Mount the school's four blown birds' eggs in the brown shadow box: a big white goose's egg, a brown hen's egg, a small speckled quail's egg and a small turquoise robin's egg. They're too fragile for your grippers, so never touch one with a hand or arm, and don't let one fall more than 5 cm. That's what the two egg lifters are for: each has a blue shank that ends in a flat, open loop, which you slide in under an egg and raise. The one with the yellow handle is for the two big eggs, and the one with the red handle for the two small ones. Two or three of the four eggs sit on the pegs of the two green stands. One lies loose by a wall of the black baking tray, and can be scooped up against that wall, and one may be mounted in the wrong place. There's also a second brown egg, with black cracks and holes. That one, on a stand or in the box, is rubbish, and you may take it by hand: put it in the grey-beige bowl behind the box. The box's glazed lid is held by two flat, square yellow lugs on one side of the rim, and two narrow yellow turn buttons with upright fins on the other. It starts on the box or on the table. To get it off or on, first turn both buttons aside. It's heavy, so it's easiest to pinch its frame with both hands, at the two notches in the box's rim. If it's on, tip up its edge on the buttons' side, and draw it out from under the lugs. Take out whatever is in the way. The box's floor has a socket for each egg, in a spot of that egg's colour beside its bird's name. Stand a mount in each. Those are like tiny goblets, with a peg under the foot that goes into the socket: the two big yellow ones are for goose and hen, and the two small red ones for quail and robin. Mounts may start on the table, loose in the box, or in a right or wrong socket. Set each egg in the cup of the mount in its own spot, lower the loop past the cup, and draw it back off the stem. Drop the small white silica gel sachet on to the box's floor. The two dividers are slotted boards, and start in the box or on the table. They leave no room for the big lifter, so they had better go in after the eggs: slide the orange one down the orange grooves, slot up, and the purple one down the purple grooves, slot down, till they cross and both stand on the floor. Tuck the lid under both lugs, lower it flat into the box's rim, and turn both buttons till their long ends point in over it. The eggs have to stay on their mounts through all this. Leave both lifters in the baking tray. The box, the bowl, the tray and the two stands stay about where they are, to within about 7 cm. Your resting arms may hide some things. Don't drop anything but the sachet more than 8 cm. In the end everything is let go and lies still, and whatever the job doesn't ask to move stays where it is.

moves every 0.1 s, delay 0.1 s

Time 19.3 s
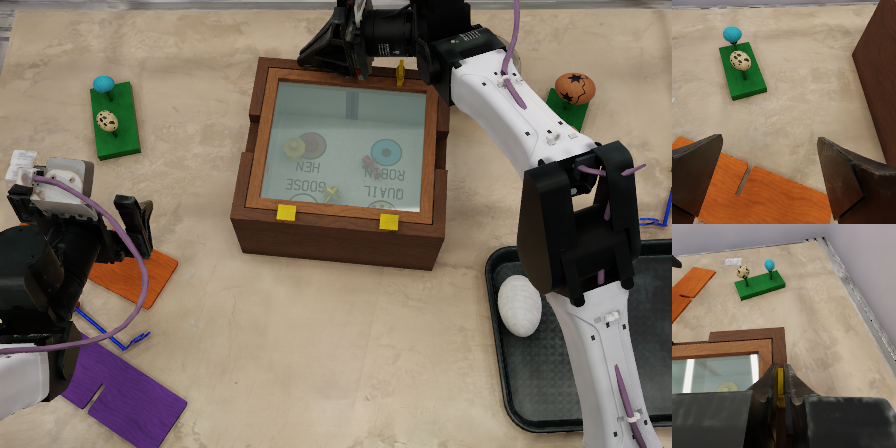C567 R487678388403521514515502599005 L428691343511527596599500489090

R499499499503495501500
R499499499502496501500
R499499499502496501500
R498499499502496502500
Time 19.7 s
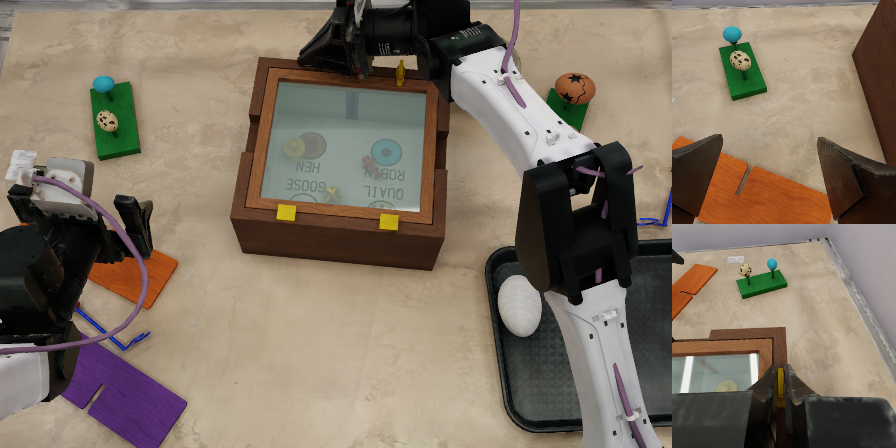C567 R487678388403522512513501599005 L428691343511527596599500489090

R499499499501497502500
R499499499501497502500
R499499499501497502500
R499499499501497502500
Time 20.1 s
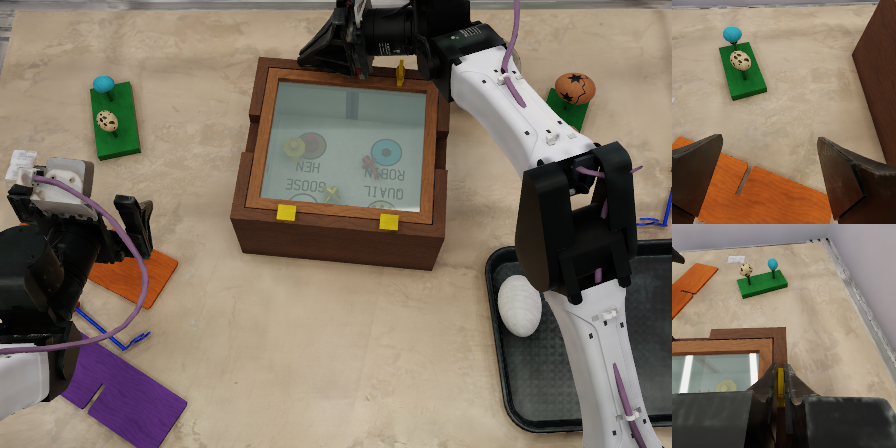C567 R487678388403521512512500599005 L428691343511527596599500489090

hold
hold
hold
hold
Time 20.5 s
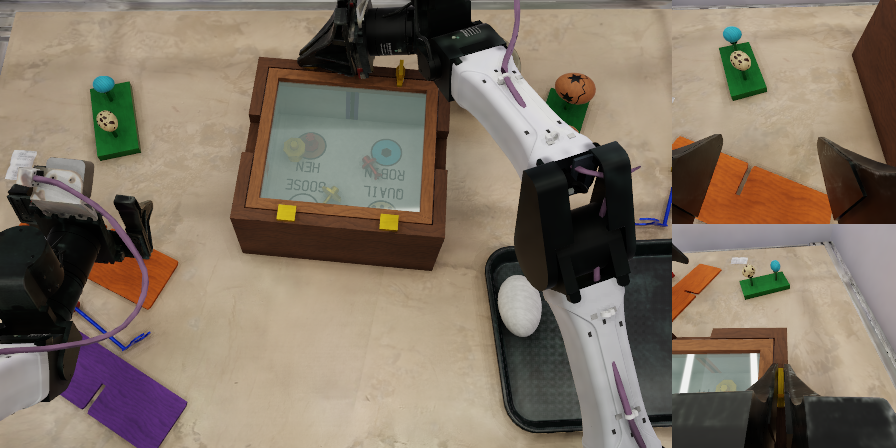C567 R487678388403520510510500599005 L428691343511527596599500489090

hold
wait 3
R499499500500500500517
R499499501500500500517
R500500501500501500514
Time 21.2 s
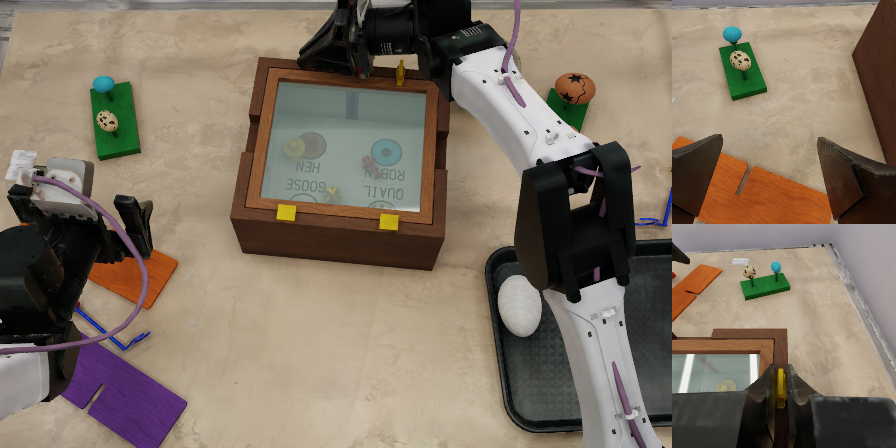C567 R487678388402519509509499600014 L428691343511527596599500489090

R501502501
R501505500498501499500
R501507499497501498500
R501507499497501498500
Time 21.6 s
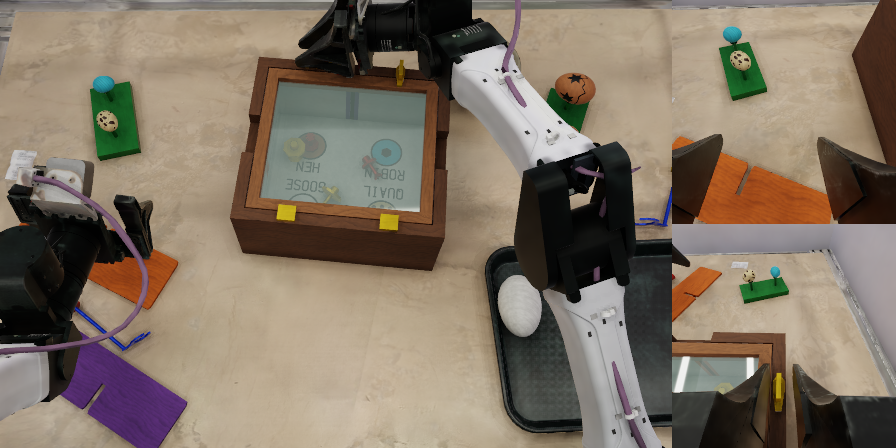C567 R487676388402518509509497600021 L428691343511527596599500489090

R501506499497501498500
R501505500498501499500
R501504501
R501503501
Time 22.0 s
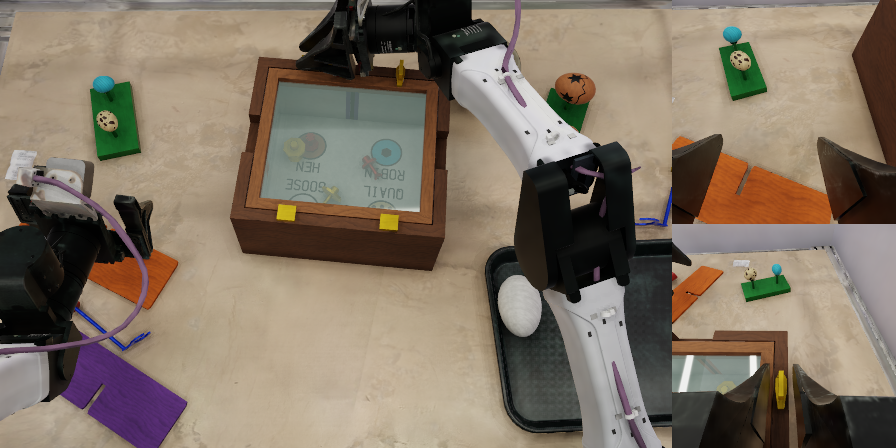C567 R487677388402519509509499600021 L428691343511527596599500489090

R501503501
R500503501
R500503500
R500503500
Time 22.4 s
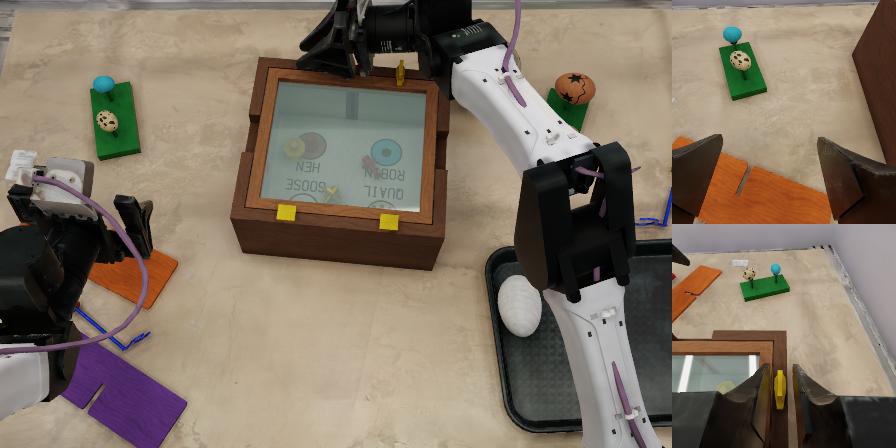C567 R487677388402519510509499600021 L428691343511527596599500489090

R501502500
R500502500
R500502500
R500502499
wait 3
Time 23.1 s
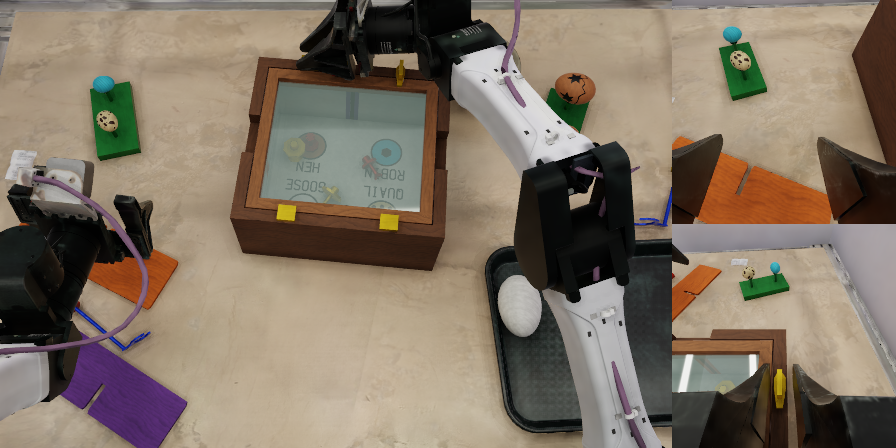C567 R487678388402519510510499600021 L428691343511527596599500489090

hold
hold
hold
R500498500
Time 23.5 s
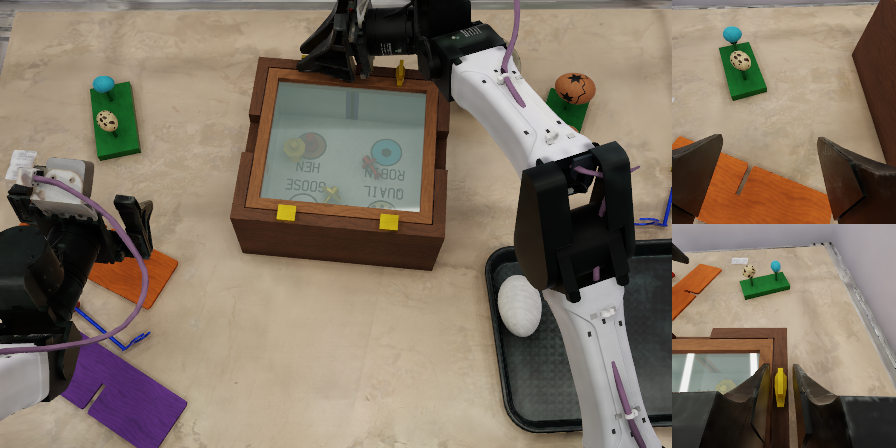C567 R487678388402520510510500600021 L428691343511527596599500489090

R499498500
R499497500
R500490500
R500482501
R503476500500504500500
R505469500500508500500
R509468500501515500500
R511462499503520501500
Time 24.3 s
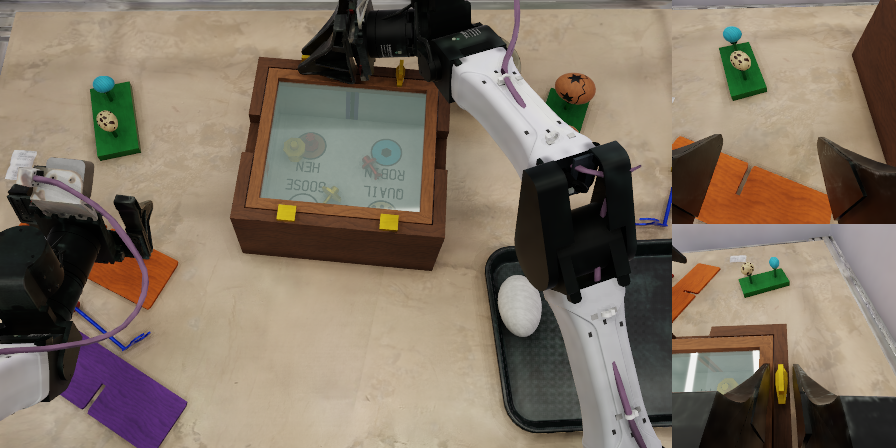C567 R488680387403522512513503599021 L428691343511527596599500489090

R514459502505524501500
R514459505506525502500
R514460507507526502500
R513461507507527502500
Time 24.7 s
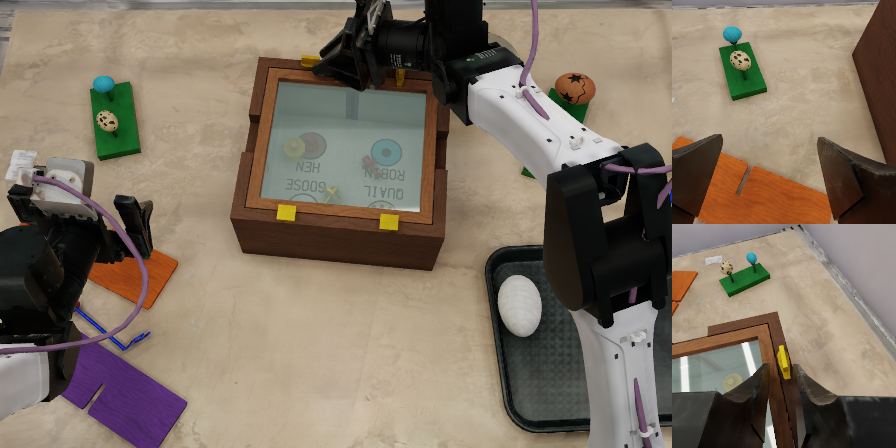C567 R494678386409525532534506594022 L428691343511527596599500489090

R512461507507527502500
R513461507508527502500
R514461507508527502500
R516463507508528502500
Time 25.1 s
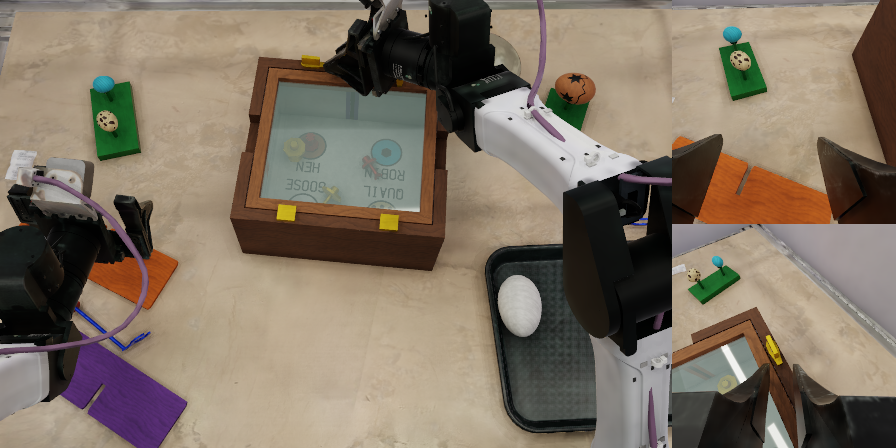C567 R498676386420528553556505583022 L428691343511527596599500489090

R517465507507528502500
R518466506507528503500
R519468506507528503500
R519469506507529503500
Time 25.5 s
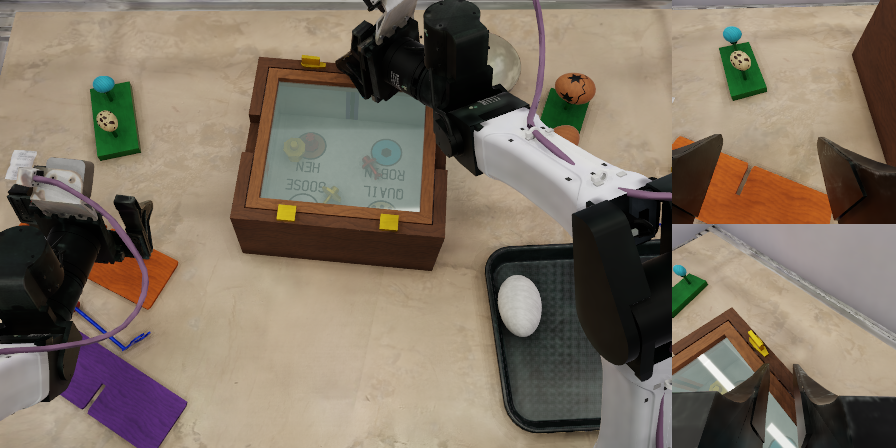C567 R503676386435529570574503567022 L428691343511527596599500489090

R520470506508529502500
R520470505508529502500
R521471504508529502500
R522472504507529503500
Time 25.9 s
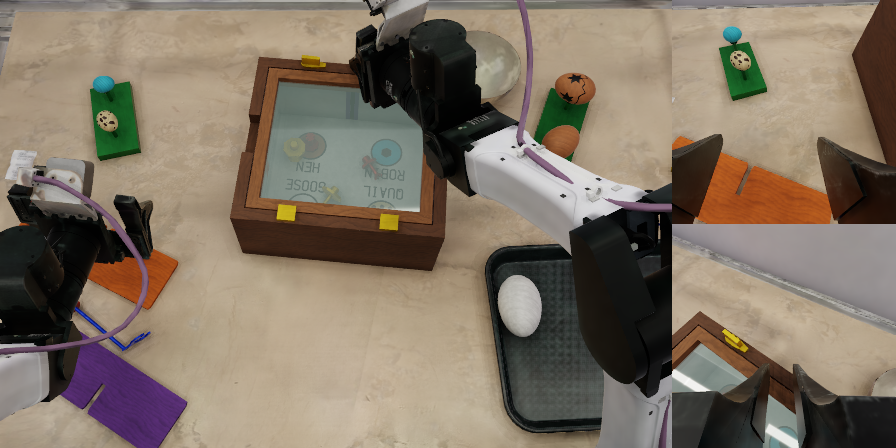C567 R508677387455530584588501547022 L428691343511527596599500489090

R524473503507529503500
R524474503507529503500
R519473502507523503500
R516473501507520503500
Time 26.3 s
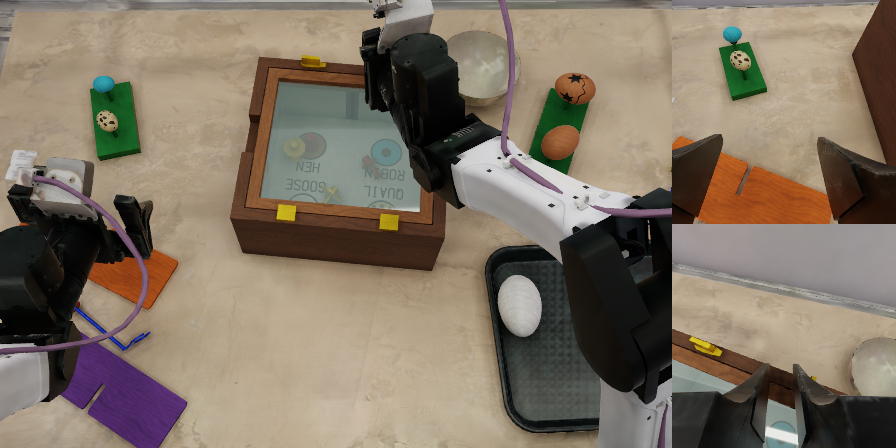C567 R513678387477531592597499524022 L428691343511527596599500489090

R517475502507519502500
R518477502506519502500
R517478502506517501500
R518480503505517501500
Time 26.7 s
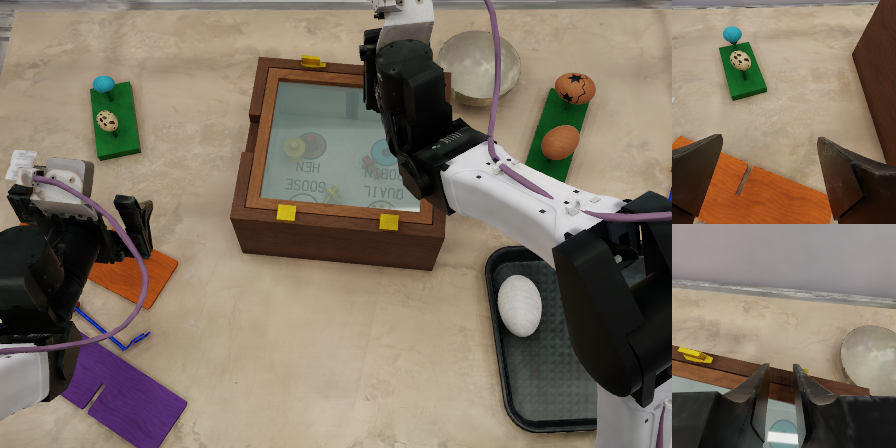C567 R515677387489529595599500511022 L428691343511527596599500489090

R519482503505518501500
R518483503504518500500
R517484503504515500500
R515484504504512499500
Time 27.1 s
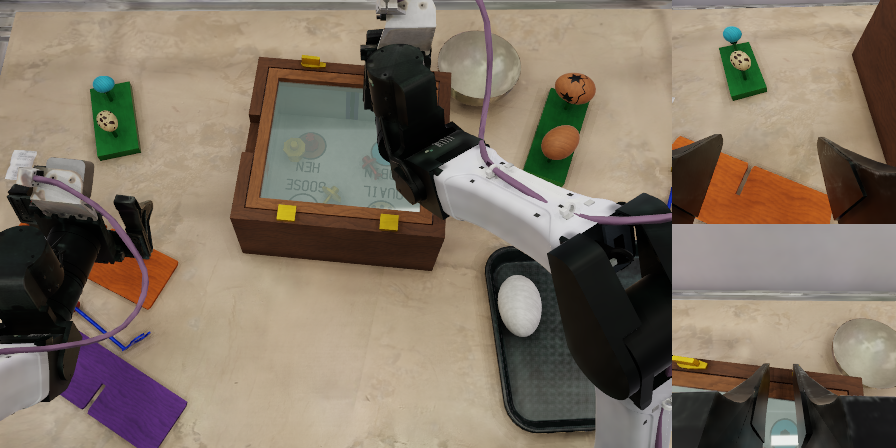C567 R516676386498528596600501502022 L428691343511527596599500489090

R514485505503510499500
R513485506503509499500
R513485506503509499500
R513485506503508498500
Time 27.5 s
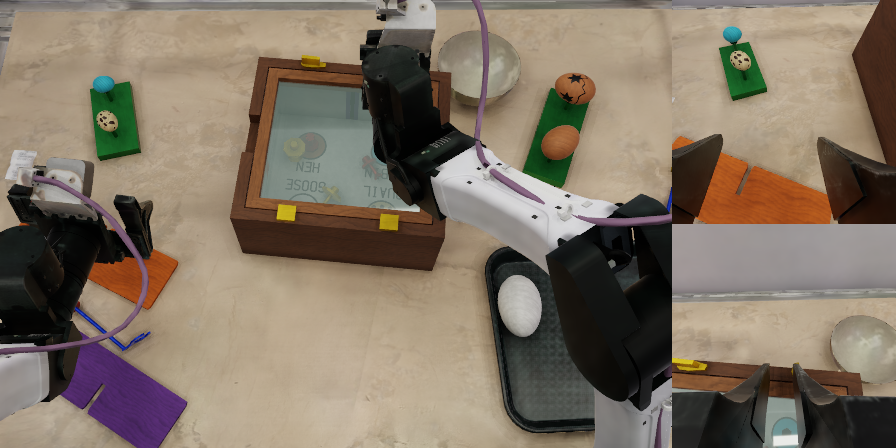C567 R516676385500528596600502499022 L428691343511527596599500489090

R513487505503507498500
R509492504502504499500
R499498500
R491500499500496500500
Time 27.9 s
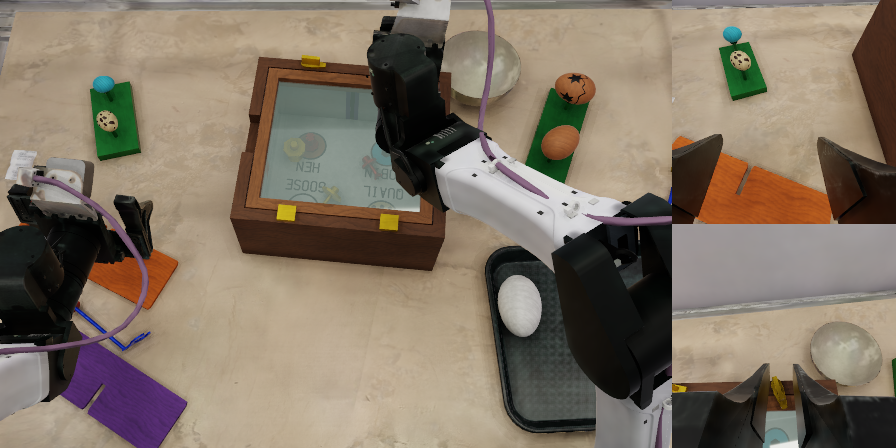C567 R523673388511525596599500488022 L428691343511527596599500489090

R489500498500495500500
R489500498500495501500
R489500498500495501500
R491500499500496501500
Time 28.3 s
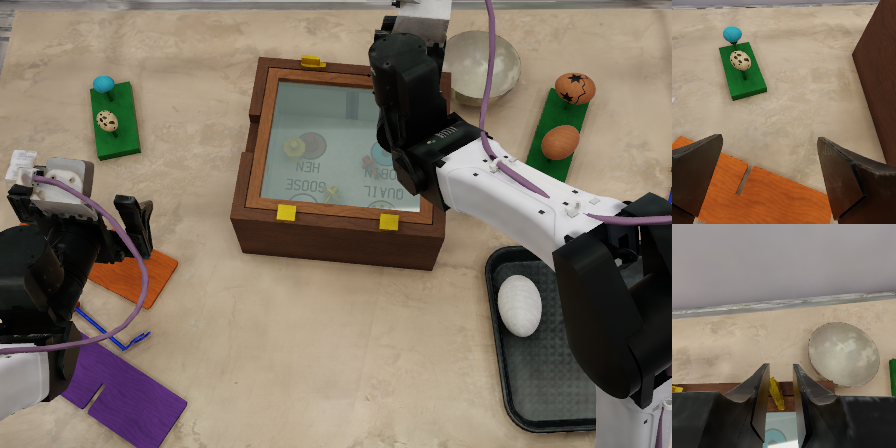C567 R523673388511525596599499489022 L428691343511527596599500489090

R494500499
R497499500
hold
hold
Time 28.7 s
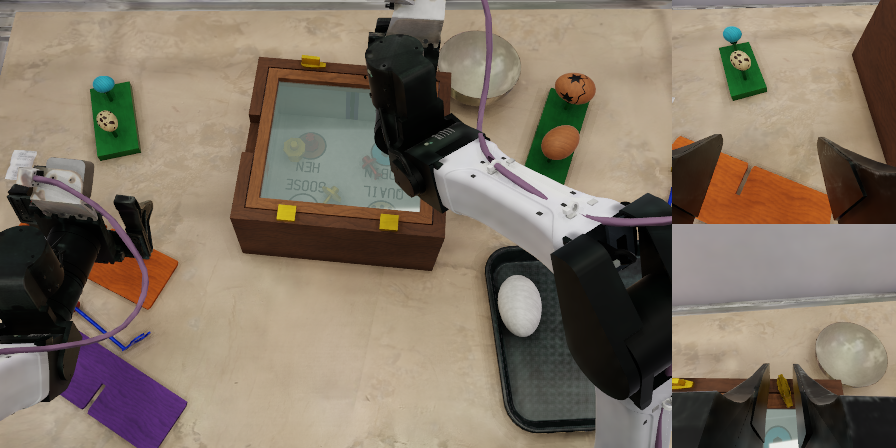C567 R521673387508525596600500492022 L428691343511527596599500489090

hold
hold
R502501501501497500500
R503504502501493500500
R503507501501487500500
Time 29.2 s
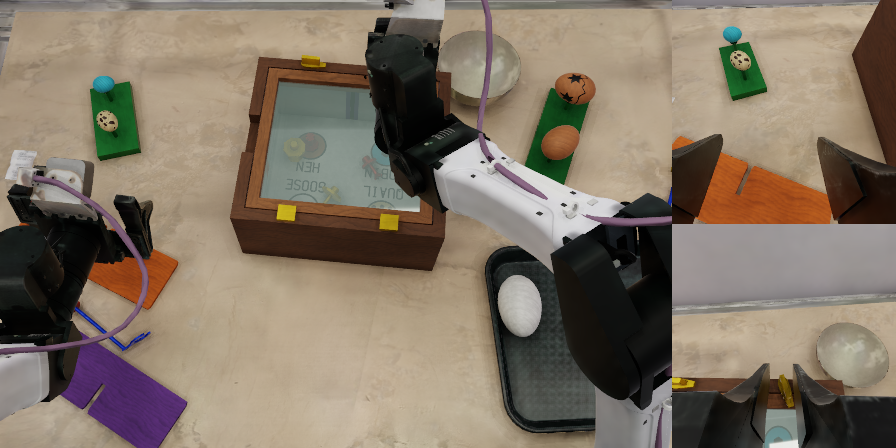C567 R520672387506525597600500494022 L428691343511527596599500489090

R505513499500484499500
R507511498499487499500
R505504498501485500500
R500498498502483501500
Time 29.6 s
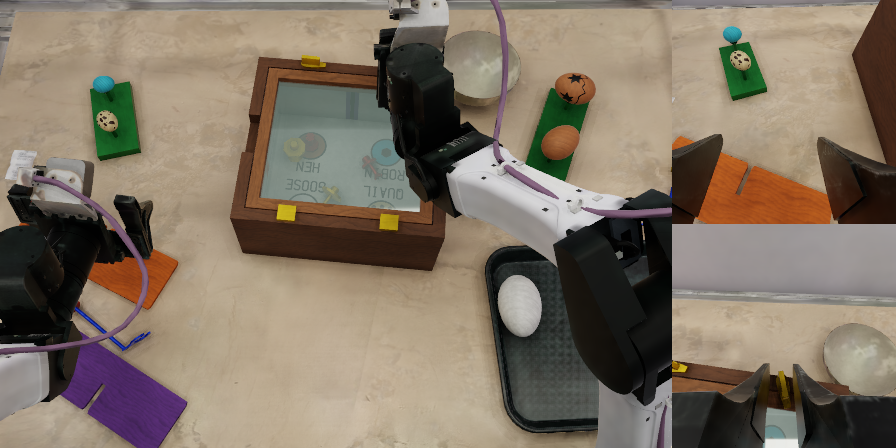C567 R521678388495526596600499506022 L428691343511527596599500489090

R500498497502485501500
R499498496502486501500
R502497496502487501500
R503496496502490501500
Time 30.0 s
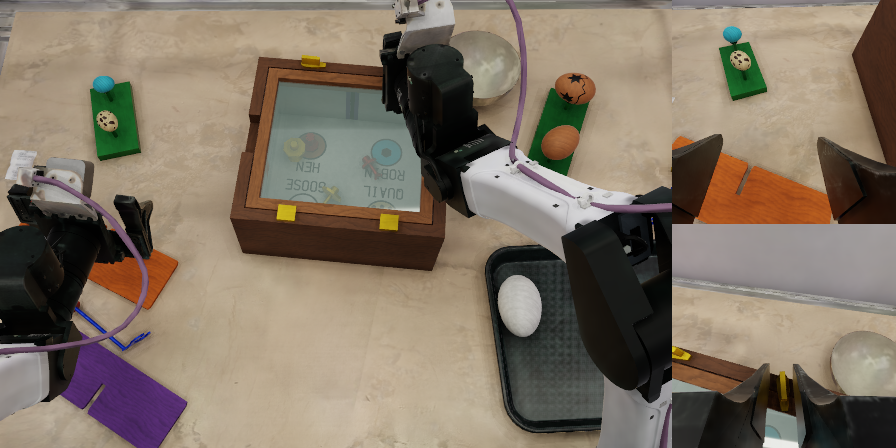C567 R519679388481526595598499520022 L428691343511527596599500489090

R504495496502494501500
R504494496502497500500
R504494495
R505494496
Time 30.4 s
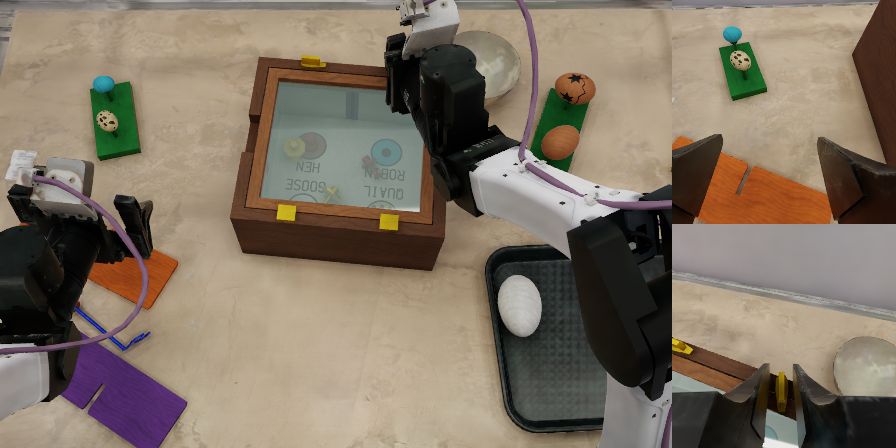C567 R519680388475526593597500526022 L428691343511527596599500489090

R506495496
R505495497
R504495499
R502497500
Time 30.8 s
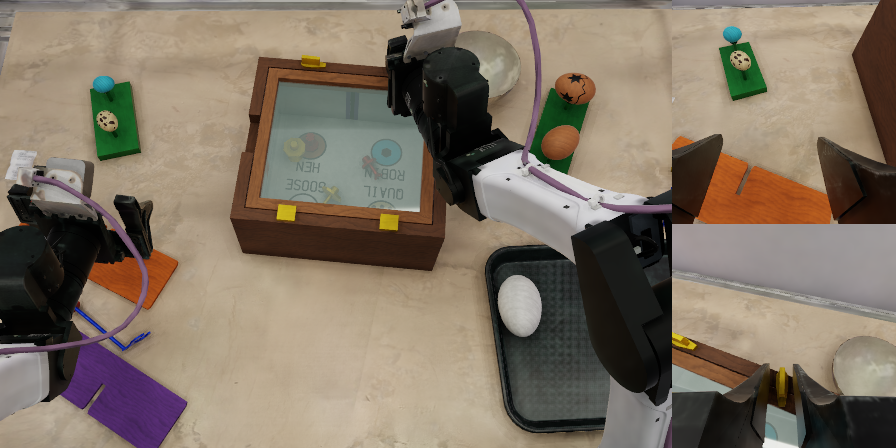C567 R520679387474525593596499527022 L428691343511527596599500489090

R502500500
R502503500
R501503500
hold
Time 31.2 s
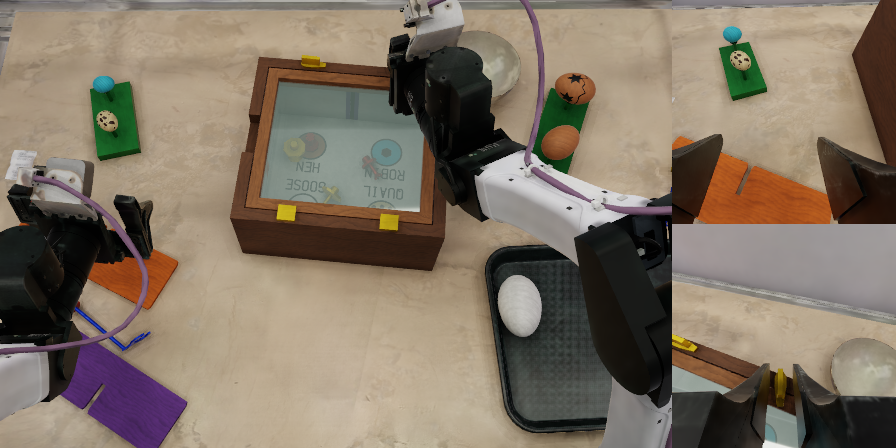C567 R520678387474524594596499527022 L428691343511527596599500489090

hold
hold
R500501500499500500484
R500501500499500500484
R500501500499500500489
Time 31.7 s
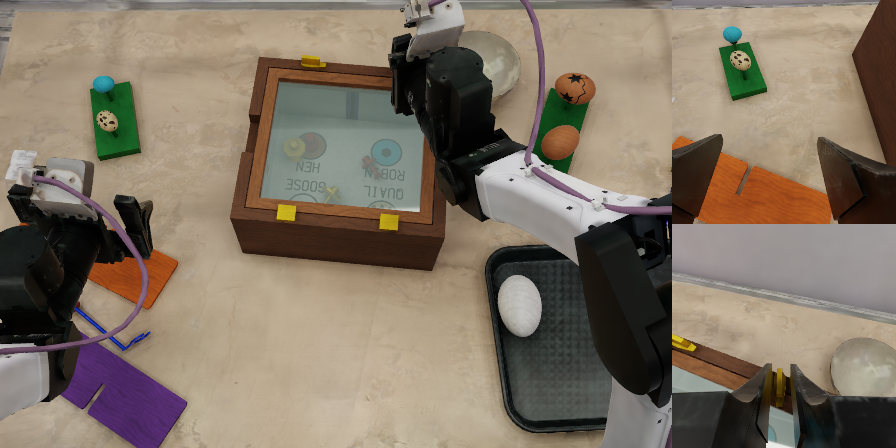C567 R520678387474524594596500527011 L428691343511527596599500489090

hold
hold
hold
R500501500499500500507
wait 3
R502501501
R503501501
R503501501499498500500
R503501501499497500500
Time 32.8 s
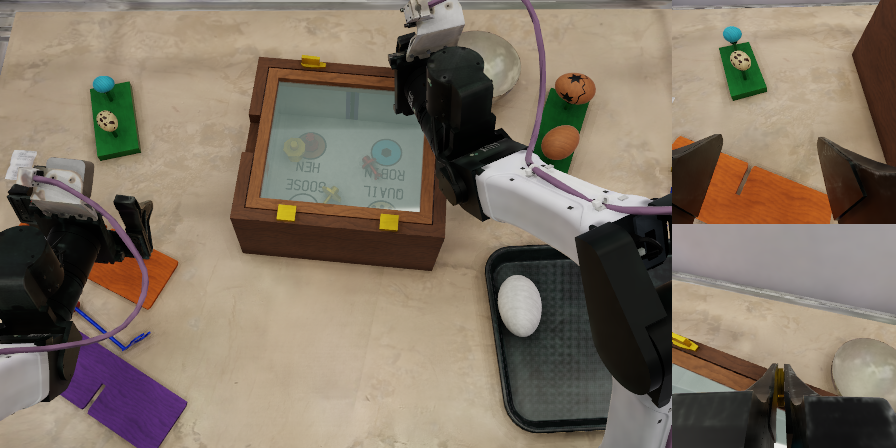C567 R520678387473524593596500528005 L428691343511527596599500489090

R503501501500496500500
R503501501500495500500
R503501501500495499500
R503501501500494499500
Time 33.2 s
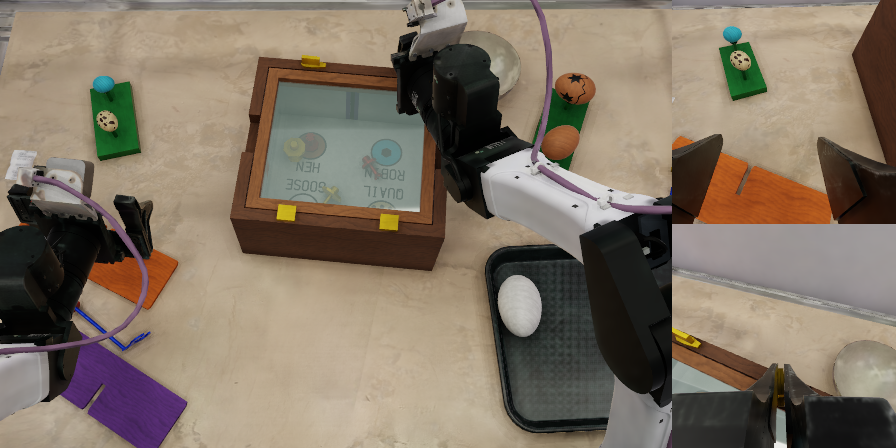C567 R520678387469525592595501532005 L428691343511527596599500489090

R504501502500494499500
R504501502501493499500
R504501502501492499500
R504501502501492499500
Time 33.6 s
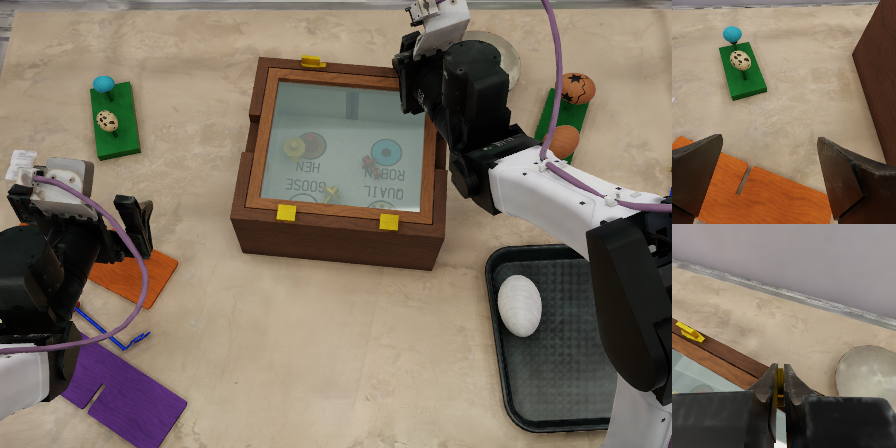C567 R520678387462525589592501539005 L428691343511527596599500489090

R505501503501491499500
R505500503501491499500
R504500504501490499500
R504500505501489499500
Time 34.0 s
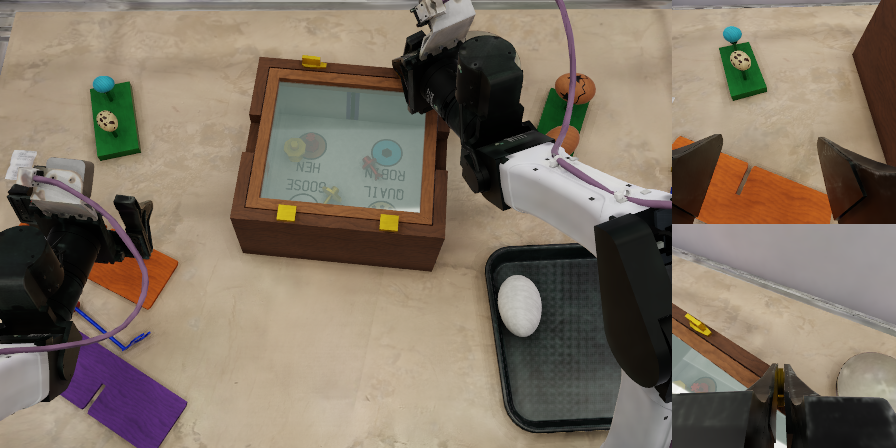C567 R520678387454525585588501548005 L428691343511527596599500489090

R504500505501488499500
R503499506502487499500
R502499507502486500500
R501498508503485500500
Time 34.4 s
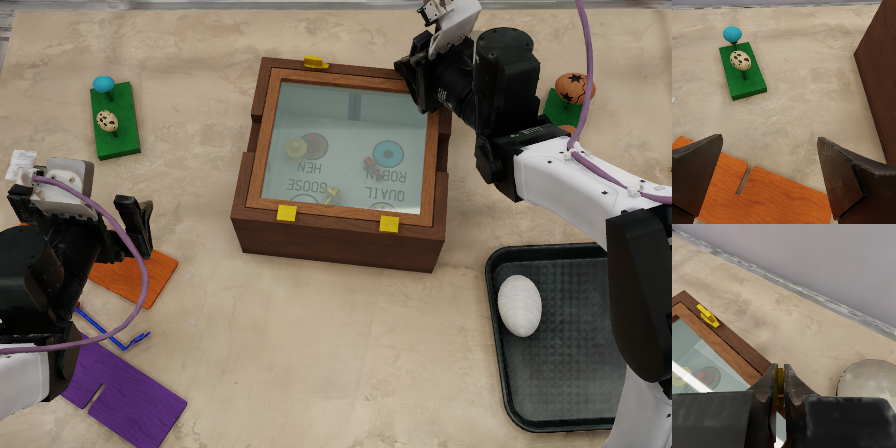C567 R520678386444526578581501558005 L428691343511527596599500489090

R501498509503484500500
R501498509504484500500
R500497509504484500500
R500497510505484500500
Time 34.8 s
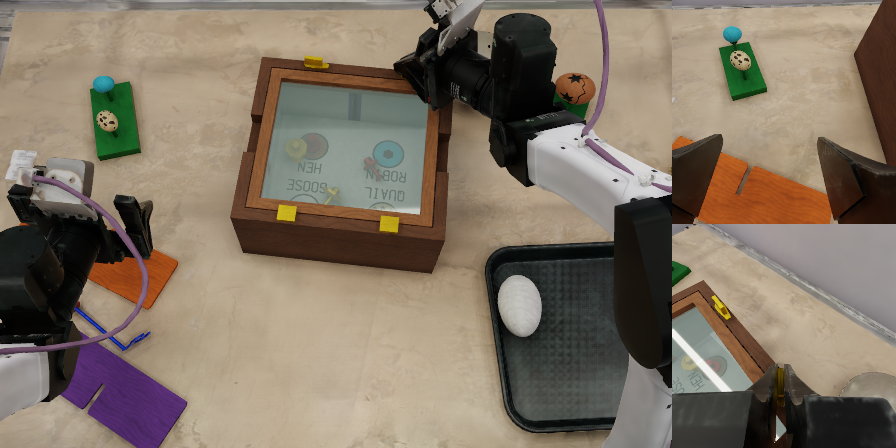C567 R520678386432527568571502570005 L428691343511527596599500489090

R499497510505484500500
R499496510505484500500
R499496510506484500500
R498496510506484500500
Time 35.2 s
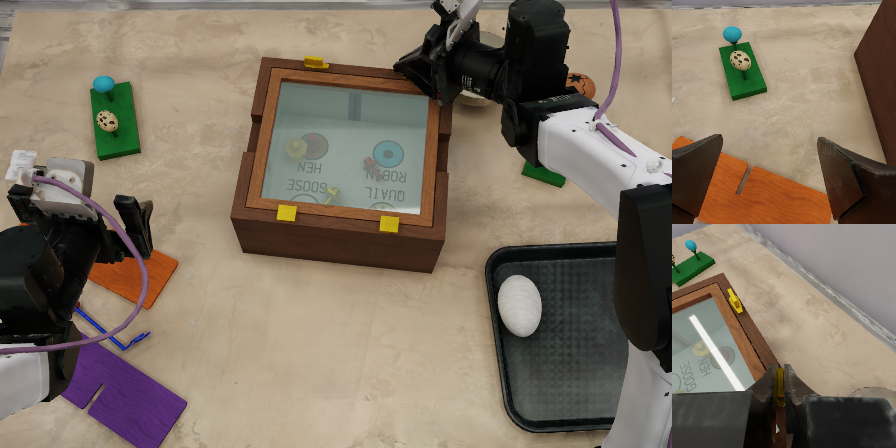C567 R520678385421527556559503581005 L428691343511527596599500489090

R498496510507484500500
R498496509507484500500
R497496509508485500500
R497496509508486500500
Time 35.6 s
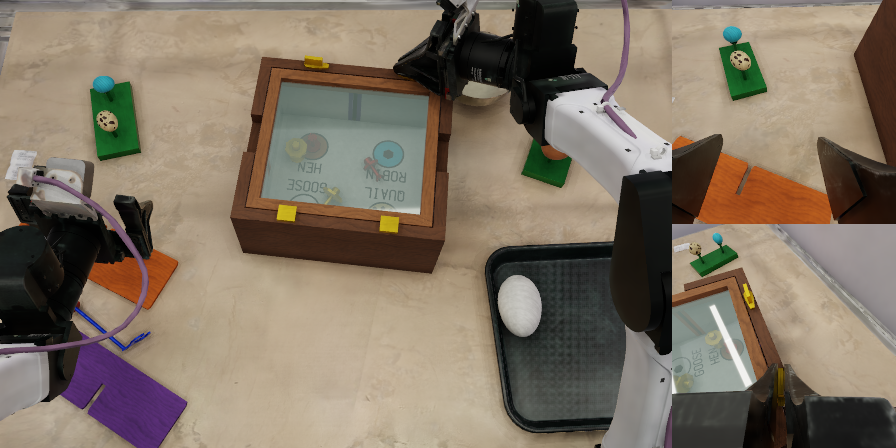C567 R519678385414527543545504589005 L428691342511527596599500489090

R497496510508487500500
R497496509508487500500
R497496509508487500500
R497497509508488500500
